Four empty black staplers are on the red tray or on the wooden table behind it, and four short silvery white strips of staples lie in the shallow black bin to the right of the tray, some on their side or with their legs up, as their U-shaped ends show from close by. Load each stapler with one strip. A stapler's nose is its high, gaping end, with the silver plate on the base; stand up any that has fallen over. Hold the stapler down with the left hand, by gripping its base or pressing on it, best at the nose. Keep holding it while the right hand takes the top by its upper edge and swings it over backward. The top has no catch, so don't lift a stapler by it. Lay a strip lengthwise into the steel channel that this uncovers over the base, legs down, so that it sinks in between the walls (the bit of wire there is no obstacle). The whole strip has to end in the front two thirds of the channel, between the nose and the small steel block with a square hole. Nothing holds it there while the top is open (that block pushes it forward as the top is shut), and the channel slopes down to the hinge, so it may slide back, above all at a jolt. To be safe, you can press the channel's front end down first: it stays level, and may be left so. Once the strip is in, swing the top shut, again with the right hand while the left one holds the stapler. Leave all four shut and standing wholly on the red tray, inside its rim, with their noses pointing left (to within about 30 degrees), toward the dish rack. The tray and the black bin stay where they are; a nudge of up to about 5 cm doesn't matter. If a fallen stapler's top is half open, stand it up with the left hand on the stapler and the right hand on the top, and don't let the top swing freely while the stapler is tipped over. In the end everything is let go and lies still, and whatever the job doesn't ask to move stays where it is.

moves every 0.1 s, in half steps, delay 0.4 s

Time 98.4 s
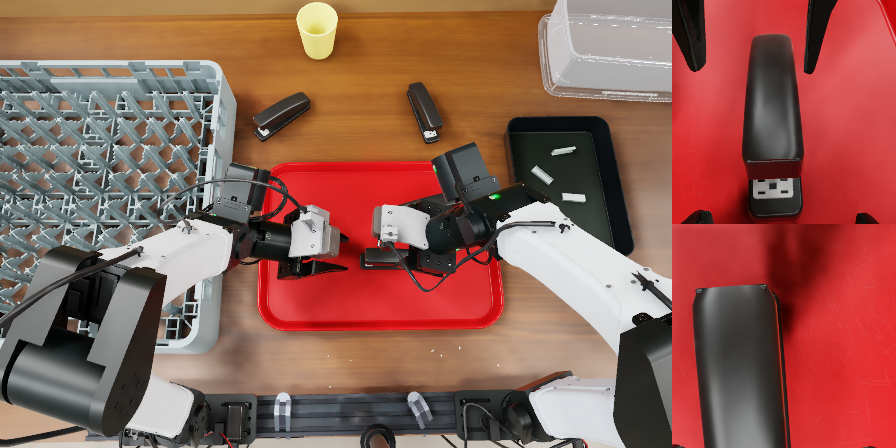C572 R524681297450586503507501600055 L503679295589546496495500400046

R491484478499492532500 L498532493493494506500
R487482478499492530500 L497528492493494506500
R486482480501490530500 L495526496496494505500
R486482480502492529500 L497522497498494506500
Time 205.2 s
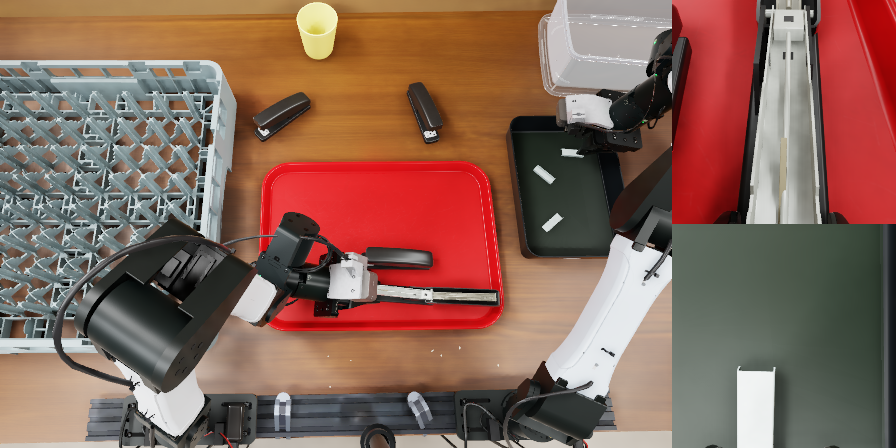C572 R609690349479598500507501600033 L516693282588546494493500400029

R498516489497504507500 L498502495
R498516489495504507500 L498502495
R497516486495504509500 L498502495
R500512489498502506500 L498502493
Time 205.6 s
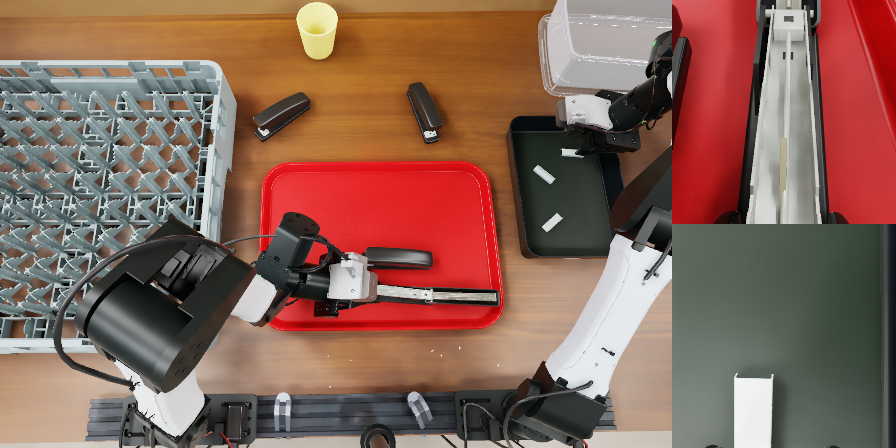C572 R609690349479598501507501600033 L516693282588546494493500400029

R499510491 L498502493
R498506495 L496502494
R499496502 L498502495
R499496502 L498502495
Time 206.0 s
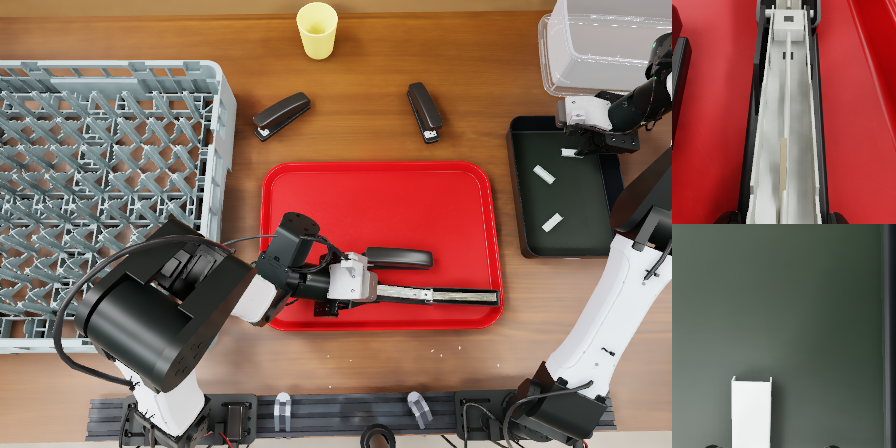C572 R609692349477597501508501600033 L516693282588546494493500400029

R501496503 L498502493
R501496503 L498502493
R499496502 L498502493
R501496503 L498502495
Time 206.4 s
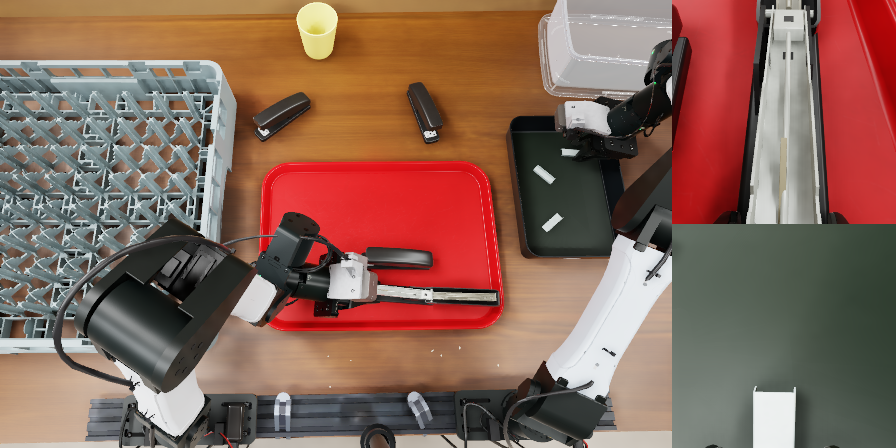C572 R609693348475597500509503600033 L516693282588546494493500400029

R499496502 L498502495
R499496502 L498502495
R499496502 L498502495
R500496500 L498502495
R499500502 L498502495
R500506500 L498502493
R500510500 L498502493
R499512497 L498502495
R499508497 L498502495
R498506495 L498502495
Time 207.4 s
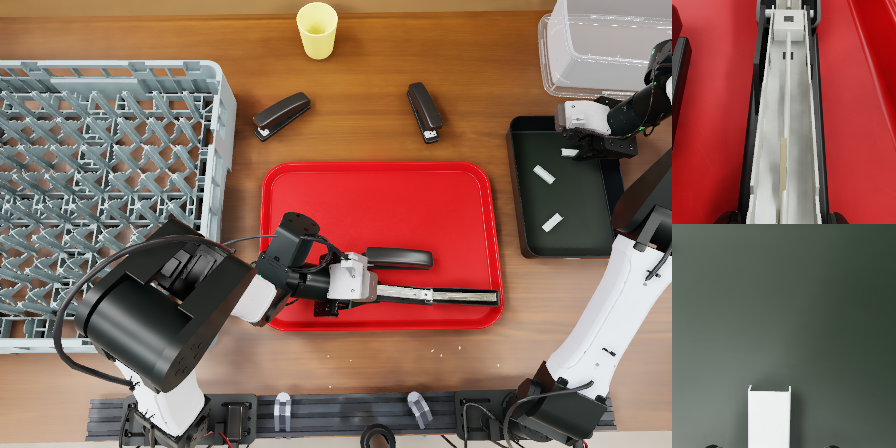C572 R609693348476597500509502600033 L516693282588546494493500400029

R497504497 L498502495
R499504497 L498502495
R499504497497500501476 L498502493
R499504497497500501476 L498502493
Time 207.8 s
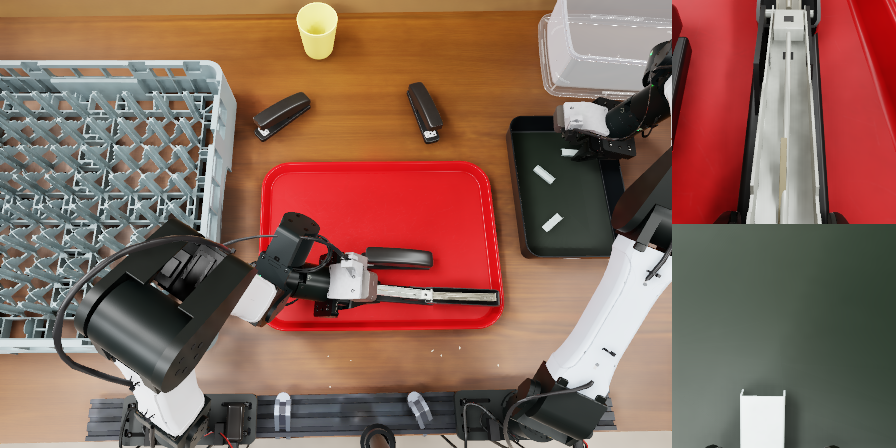C572 R609694348476597501509501600033 L516693282588546494493500400029

R501504498498500499489 L498502495
R501504498 L498502495
R501504498 L498502495
L498502495
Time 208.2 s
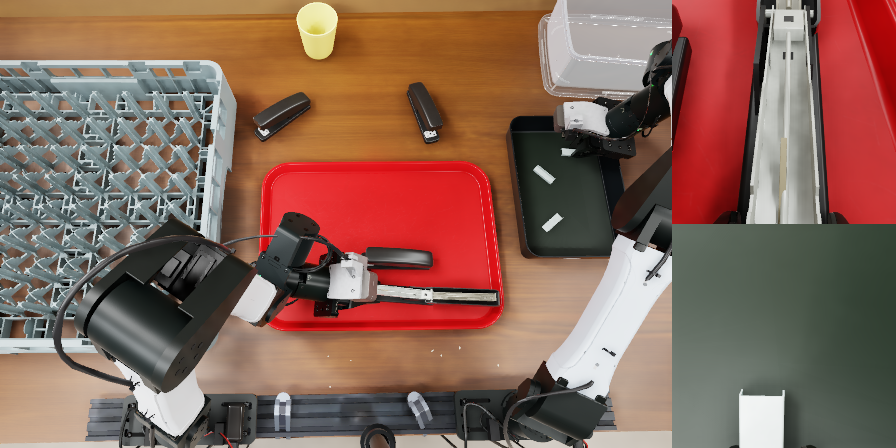C572 R609694348476597501509501600012 L516693282588546494493500400029

R501504498498500499505 L498502495
L498502493
L498502493
L498502495
L498502495
L498502495
L498502493
L498502495
L496502494
L496502494
L498502493
L498502493
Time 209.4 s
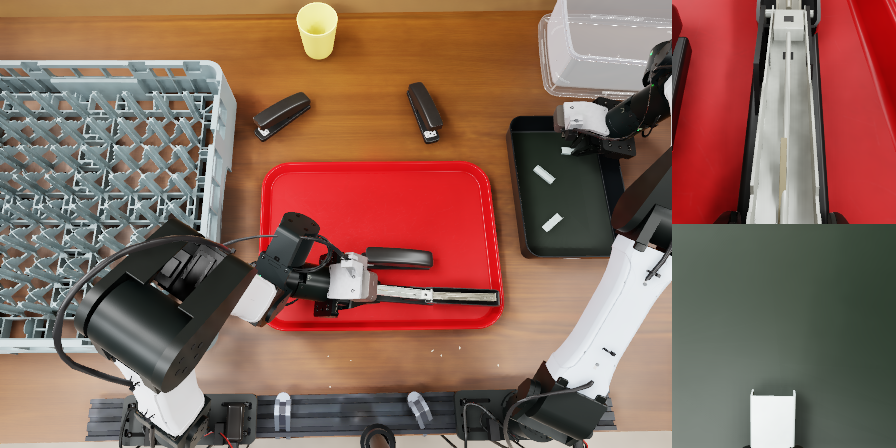C572 R609694348476597500509502600012 L516693282588546494493500400029

L498502493
R490460486 L498502493
R481418471 L498502495
R455388449500498504500 L498502495
R438362444506498507500 L498502495
R429364452512500507500 L498502493
R424386458514500509500 L498502493
R420412457512502513500 L498502495
R437438470510502512500 L498502495
R435442469510502512500 L498502495
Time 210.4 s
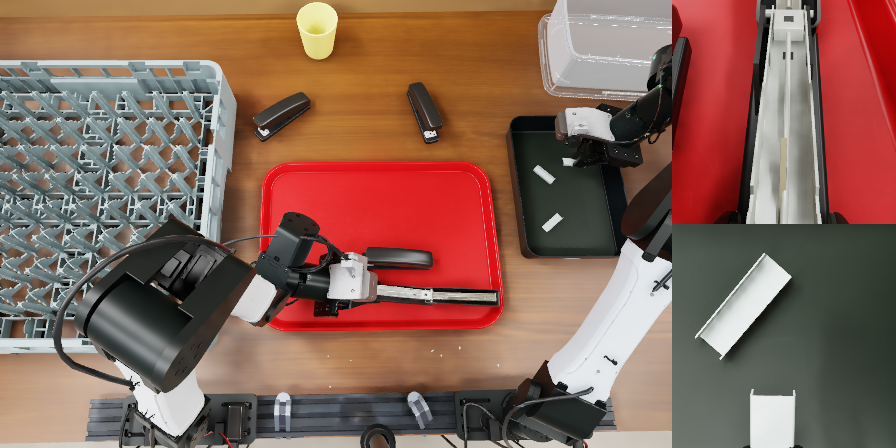C572 R603682337474596494507508599012 L516693282588546494493500400029

R430442465513502511500 L498502495
R419438454512502513500 L498502495
R433440468513504511500 L498502493
R431448467513504511500 L498502493
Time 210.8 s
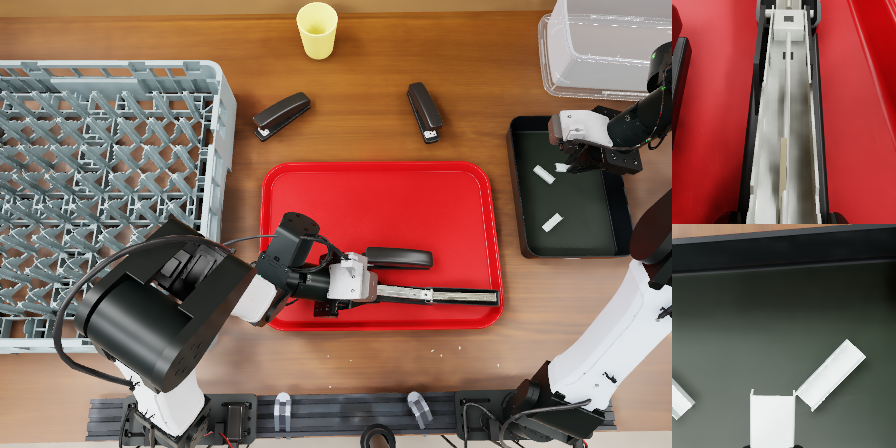C572 R594675330470595493506509599012 L516693282588546494493500400029

R427460462510504512500 L498502495
R415462448510504514500 L498502495
R431460463512504513500 L498502495
R431462463512504513500 L496502494
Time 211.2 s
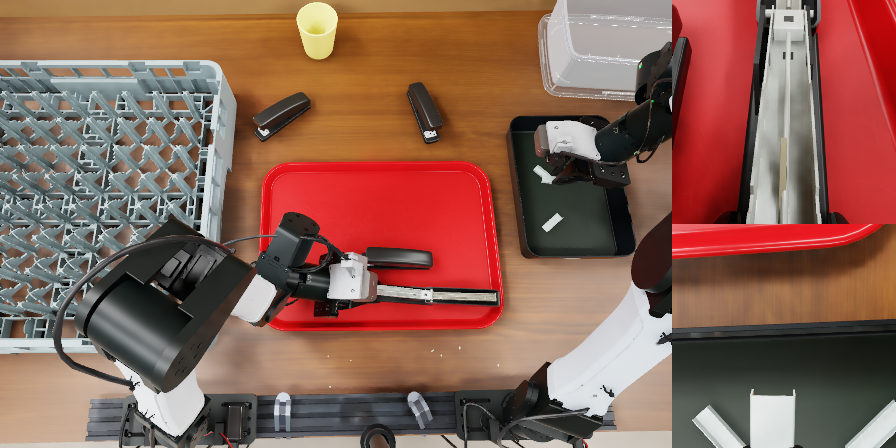C572 R585671323467594494505508600012 L516693282588546494493500400029

R426468459512504513500 L496502494
R415472448510504514500 L498502493
R431472461510504514500 L498502493
R433474462510504514500 L498502493
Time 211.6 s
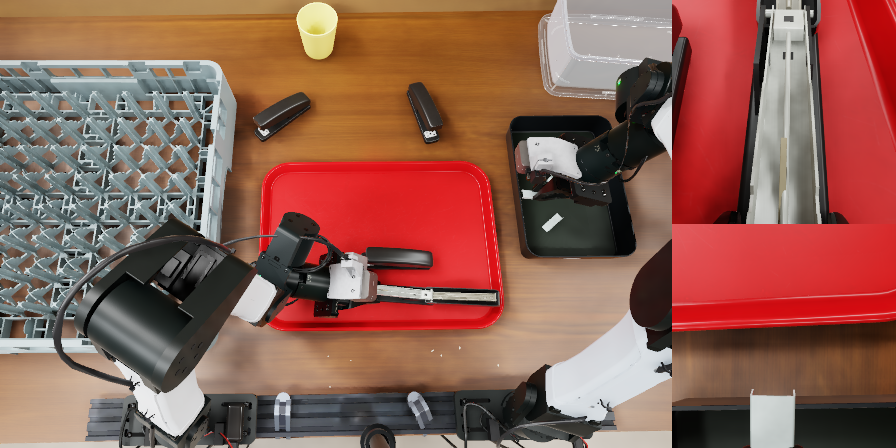C572 R576669316464593494504508600012 L516693282588546494493500400029

R428478458510504514500 L498502493
R416480445509502516500 L498502493
R433476457509504516500 L498502495
R433480456507506515500 L498502495
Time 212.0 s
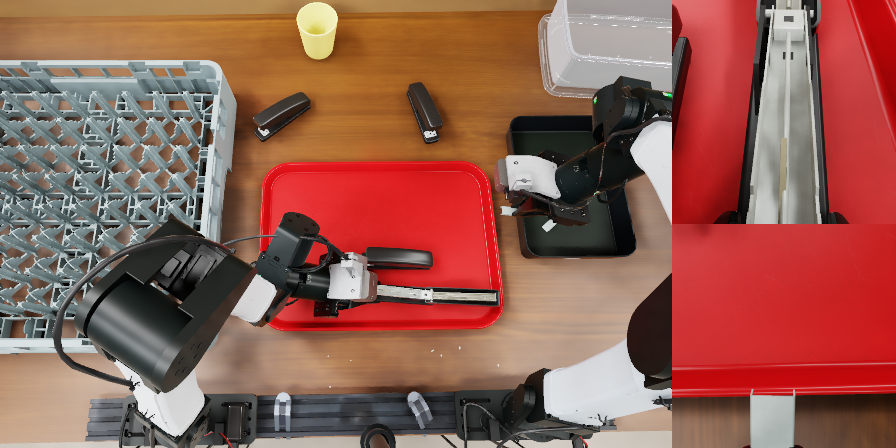C572 R567669309462592495503507600012 L516693282588546494493500400029

R429486452507504515500 L498502495
R418488441506504517500 L498502495
R432486453504504517500 L498502495
R435490452502506518500 L498502495
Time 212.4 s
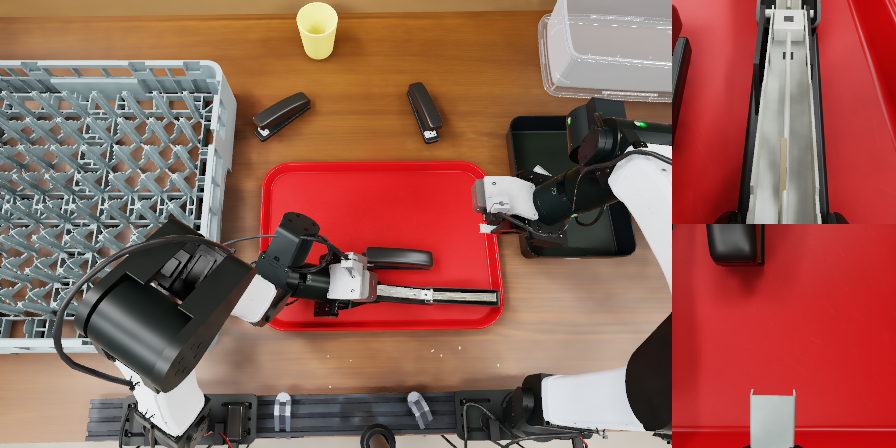C572 R557669301459591496502506600012 L516693282588546494493500400029

R430498448502506518500 L498502495
R423500437502504518500 L498502493
R438494449500506517500 L498502493
R439500451499508519500 L498502493
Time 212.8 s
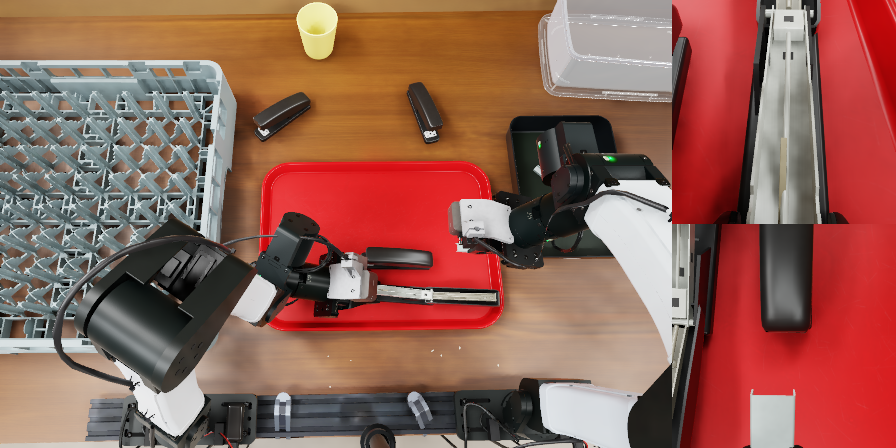C572 R548670294456590496500505600012 L516693282588546494493500400029

R438508455499510519500 L498502495
R436510448497508518500 L498502495
R453500461494510515500 L496502494
R462502471494512515500 L496502494
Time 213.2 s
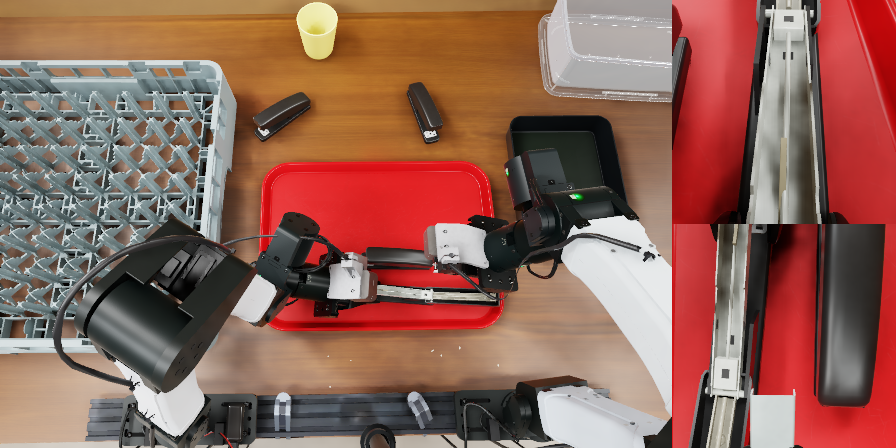C572 R539673287453588497500503600012 L516693282588546494493500400029

R463504480497512514500 L498502495
R464506478497510514500 L498502493
R467504479497510514500 L498502493
R475498482498508512500 L498502493
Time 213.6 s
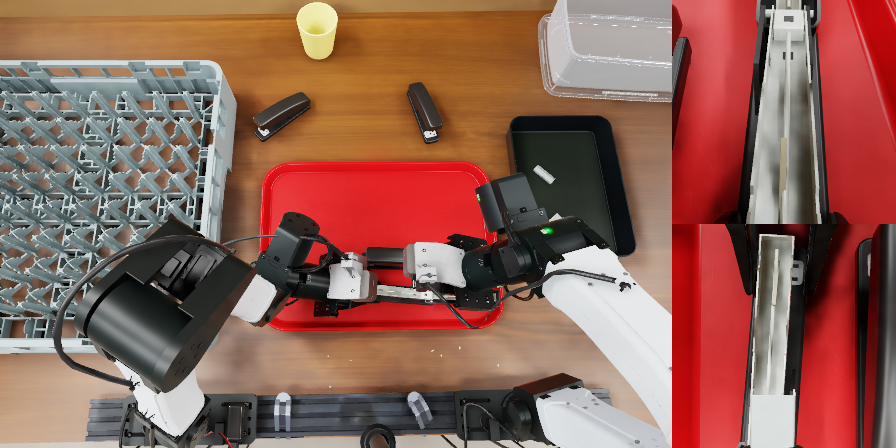C572 R532677282450587498502504600012 L516693282588546494493500400029

R479494488499506513500 L498502493
R478492496504506512500 L498502493
R479494499506504513500 L498502495
R480496497504504512500 L498502495
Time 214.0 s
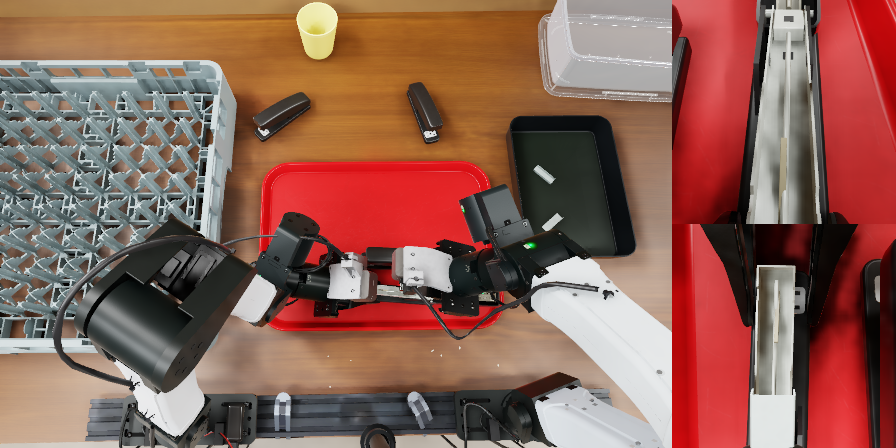C572 R528680280449586498506505600012 L516693282588546494493500400029

R482496497503504510500 L496502494
R486496492501502509500 L498502495
R490496488499500508500 L498502495
R492496486500500506500 L498502493
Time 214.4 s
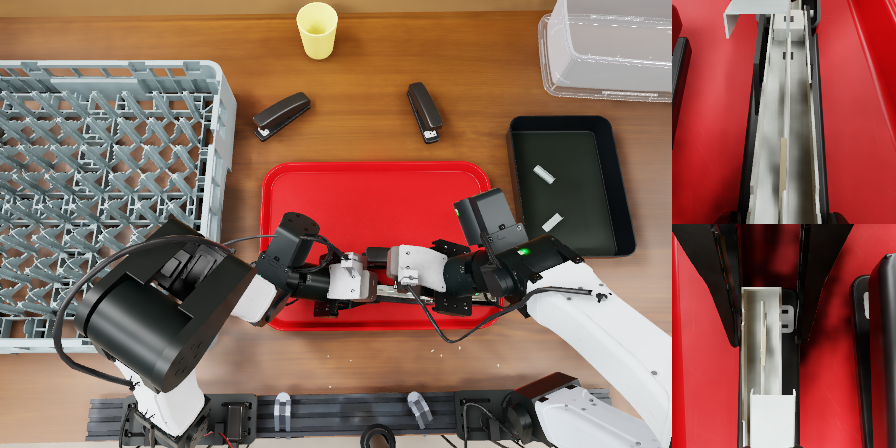C572 R526681282447585503508502600012 L516693282588546494493500400029

R492496488500500506500 L498502493
R492494488500500506500 L498502493
R493494489500500506500 L498502495
R495492492500500506500 L498502495
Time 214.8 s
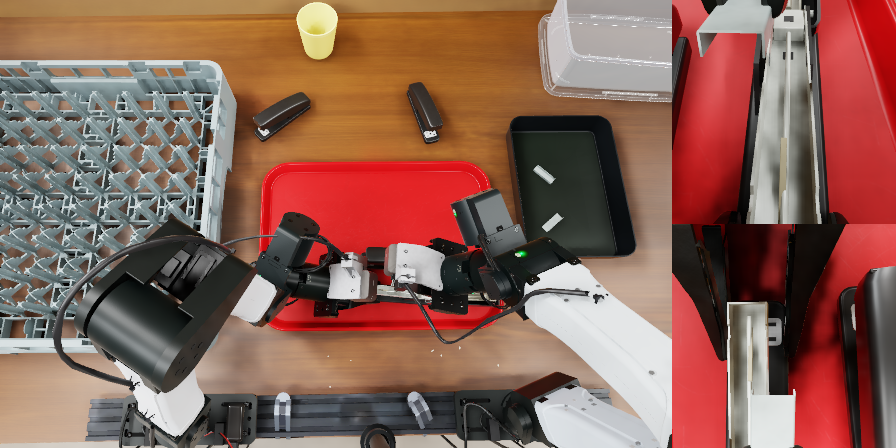C572 R525681283446584504509501600012 L516693282588546494493500400029

R493490495502500507500 L498502495
R493492497502498507500 L498502495
R495494496 L498502495
R497498497 L498502495
L498502493
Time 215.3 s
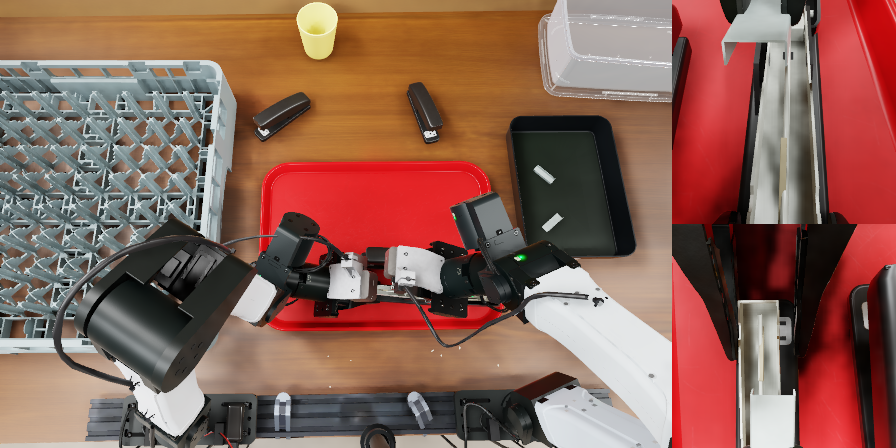C572 R525681282445583504509501600012 L516693282588546494493500400029

L498502493
L498502495
R494504500 L498502495
R486508497501496498500 L498502495
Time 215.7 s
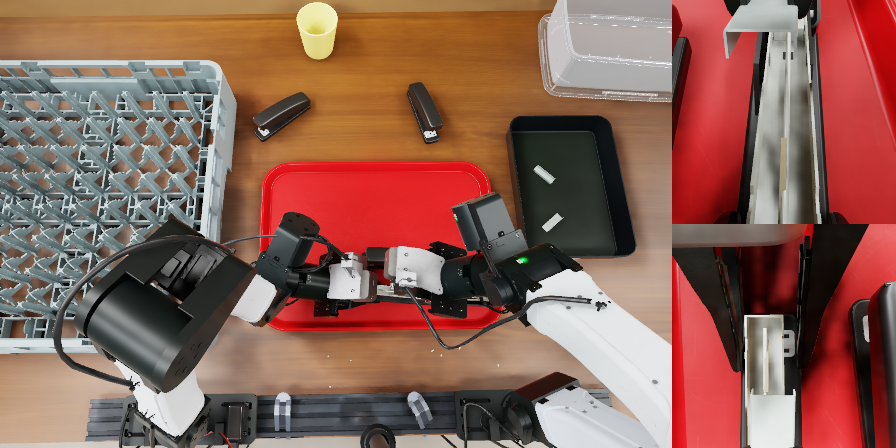C572 R524680281444582503509502600012 L516693282588546494493500400029

R484510496 L498502493
R491512496497498497500 L498502493
R498514499 L498502495
R502516501 L498502495
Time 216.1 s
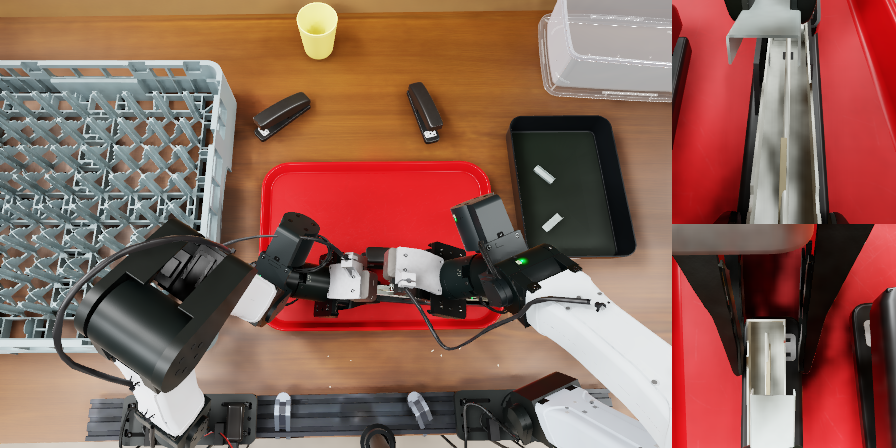C572 R523680281443582504507500600012 L516693282588546494493500400029

R502516501 L498502495
R504516500 L498502495
R504518500495502496500 L498502495
R504520500 L498502493
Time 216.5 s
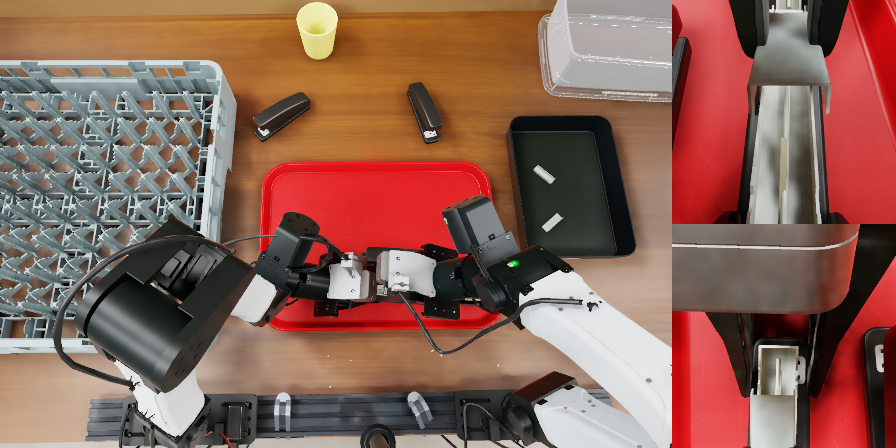C572 R521680281442582503505500600012 L516693282588546494493500400029

R504520500 L498502493
R504520500 L497502492
R504516500 L498502495
R504512500 L498502495
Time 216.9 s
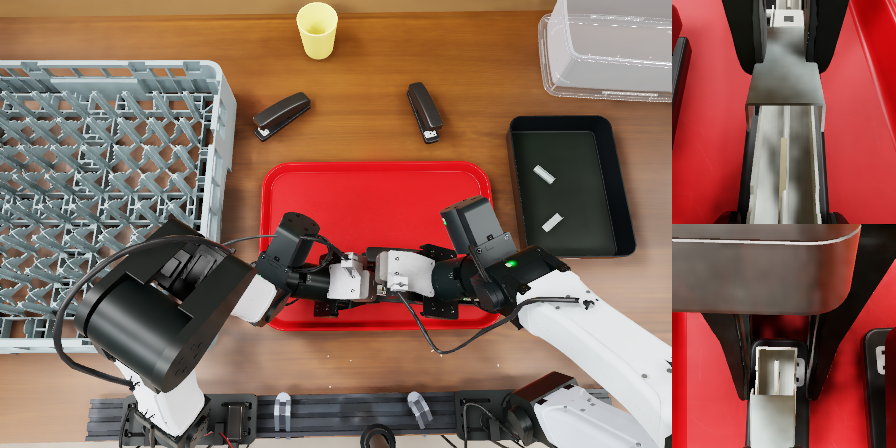C572 R521682281442582503505500600012 L516693282588546494493500400029

R504510500 L498502495
R504510500 L498502495
R504510500 L498502495
R504508501 L498502493
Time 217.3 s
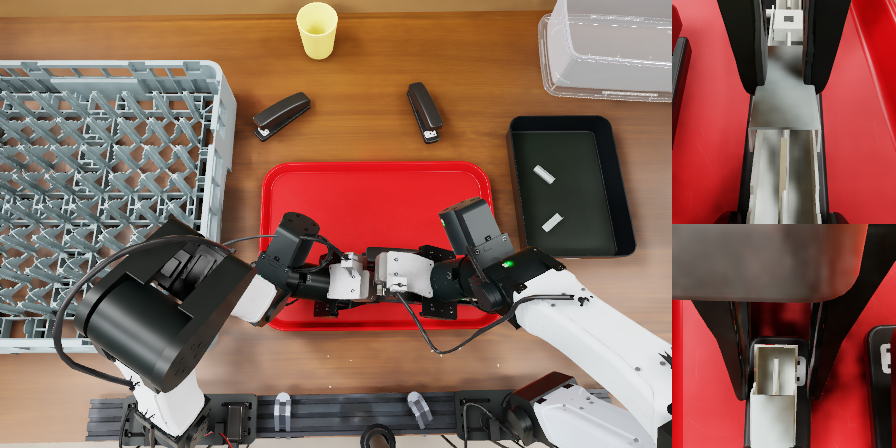C572 R521683281443582502505501600012 L516693282588546494493500400029

R504504501 L498502493
R503502503 L498502495
R503502503 L498502495
R503502503 L498502495
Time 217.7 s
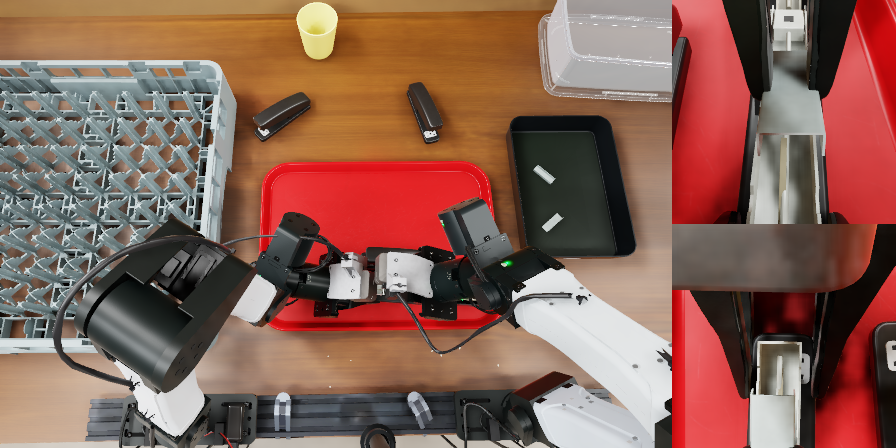C572 R521684280443582501505502600012 L516693282588546494493500400029

L498502493
L498502493
L498502495
R500492500 L498502495
R500484500 L498502495
R499482504 L498502495
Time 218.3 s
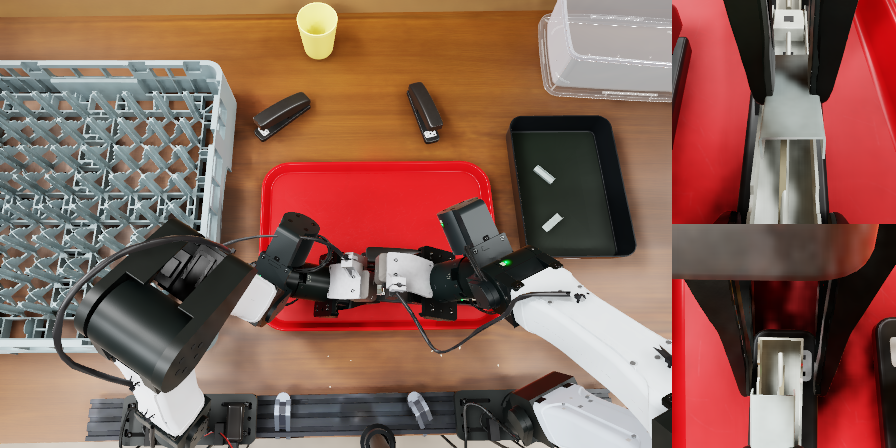C572 R522684281444583501505502600012 L516693282588546494493500400029

R496476509 L496502494
R495476513507500503500 L498502495
R494478517507500503500 L498502493
R494482517507500503500 L498502493
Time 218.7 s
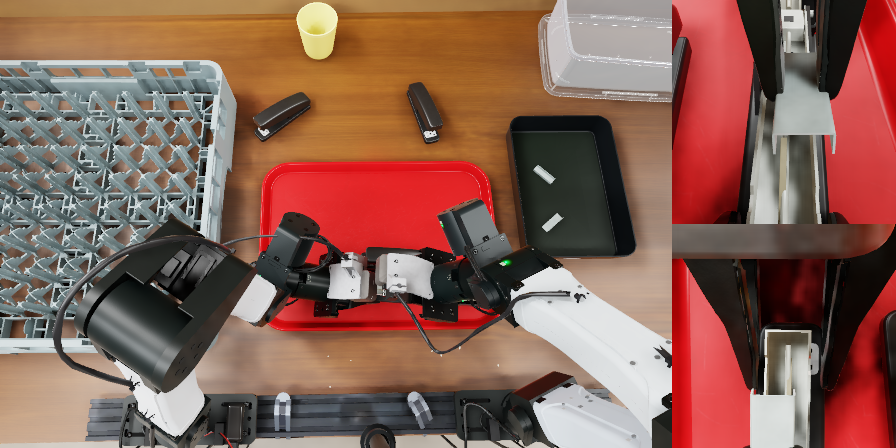C572 R522685279445583499506504600012 L516693282588546494493500400029

R492486516507500503500 L498502493
R492488516507500503500 L498502495
R492490514507500503500 L498502495
R496494511 L498502495
